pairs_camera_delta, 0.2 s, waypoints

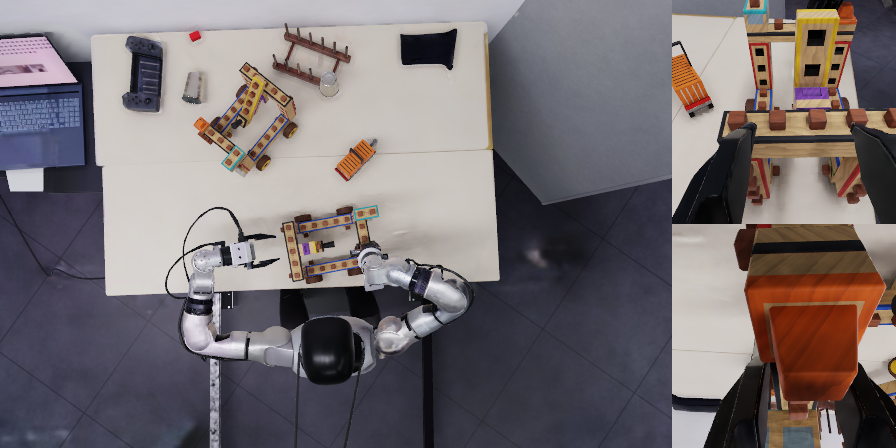R 79 56 1318, -7 -32 94, -98 18 -1, 31. L -160 62 1257, 92 -14 36, 17 98 -4, 52. Camera 1505, 0 -5 -100

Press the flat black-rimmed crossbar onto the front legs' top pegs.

R: position x=+0 y=+0 z=+0 rotation rx=+0.0 ry=+0.0 rz=+0.1 grip=-31 | L: position x=-23 y=-24 z=+52 rotation rx=+1.1 ry=+3.1 rz=-0.6 grip=-1
